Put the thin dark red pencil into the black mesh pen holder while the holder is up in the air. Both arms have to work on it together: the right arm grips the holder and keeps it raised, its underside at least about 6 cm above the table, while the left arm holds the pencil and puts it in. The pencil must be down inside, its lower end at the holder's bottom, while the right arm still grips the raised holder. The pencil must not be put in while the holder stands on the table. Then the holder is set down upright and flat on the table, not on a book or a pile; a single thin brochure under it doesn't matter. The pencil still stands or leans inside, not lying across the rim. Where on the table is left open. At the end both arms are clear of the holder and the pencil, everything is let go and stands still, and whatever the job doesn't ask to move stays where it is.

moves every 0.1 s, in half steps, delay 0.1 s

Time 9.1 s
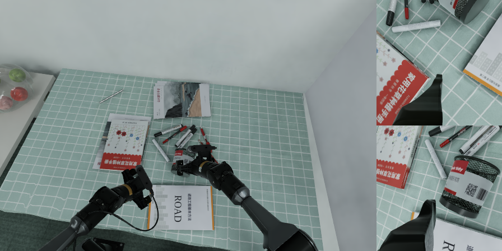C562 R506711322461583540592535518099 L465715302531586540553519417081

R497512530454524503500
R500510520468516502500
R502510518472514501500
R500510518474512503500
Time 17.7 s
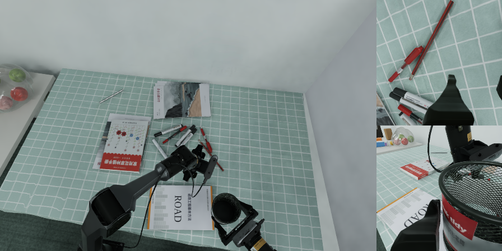C562 R534698279439524575578500563089 L518724325522596520456528415053

R500490502 L552522518506536513495
R498492502 L542518515505532511500
R498494502 L538518512505530511495
L533516510505528511495
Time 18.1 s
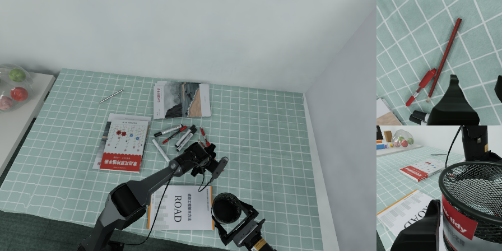C562 R534697280439523576578501563089 L526727329522596520442529424047

L531514510505528511500
L523514505503524510500
L516512502503520510500
L512510503503518508500
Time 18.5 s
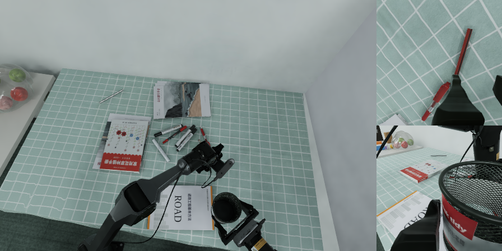C562 R534696280439522576578501562089 L533730331521596521432530433044

L510506501501516508500
L508506499501514508500
L508506499501514508500
L508506499501514506500
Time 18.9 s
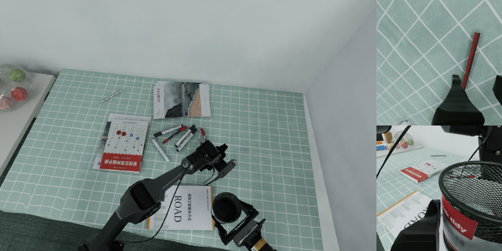C562 R534696280439522576578501562089 L536731333521595521427530439044

L506506499501512506500
L500504496501508506500
L495500495499506506500
L493498493498504504500
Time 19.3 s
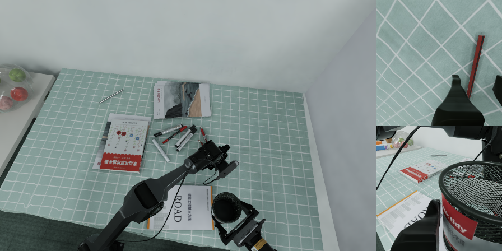C562 R534696280439522576578501562089 L538733333521595522423530443044

L493498493
L493500493
L493500493
L493500495
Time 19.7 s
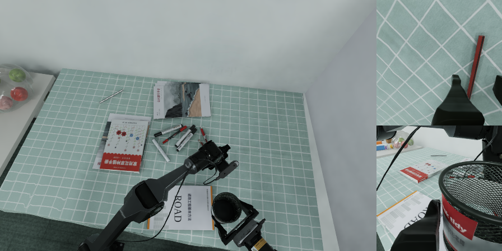C562 R534696280439522576578501562089 L538733333521595521423529443044

L493498495
L496496496
L498496498
L500494500
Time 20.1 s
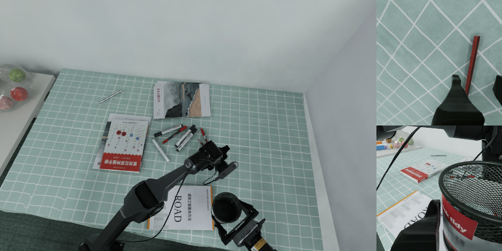C562 R534696280439522576578501562089 L537733333519596520422527444044

L500494500
L500496500
hold
hold
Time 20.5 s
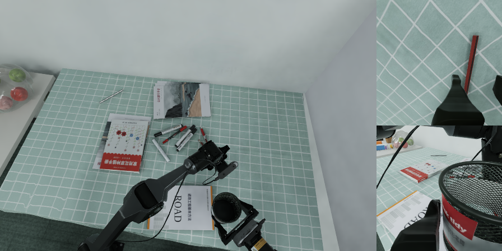C562 R534696280439522576578501562089 L536733333519596520422528444044

hold
L504506504500500500495
L507510505500500500495
L509514505500500500491
L509522505498500502491
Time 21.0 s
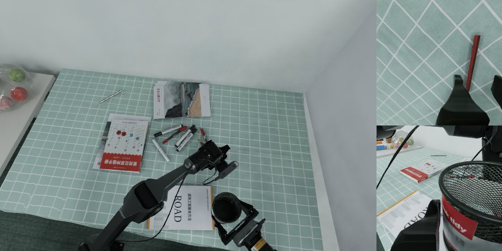C562 R534696280439522576578501562089 L537732333520596521422528444036

L509526505498500502491
L509526505498500502494
L504528504498500504500
L502528502
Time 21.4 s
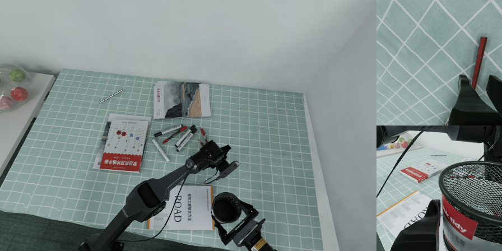C562 R534696280439522576578501562089 L538735334520596521422528444027

L500528500496500504500
L500524500
L500524500
L500524500
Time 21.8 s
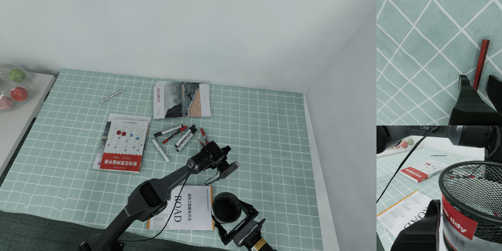C562 R534696280439522576578501562089 L539737334518596520422527444027

L500526502
L498532500
L500534502
L502534504
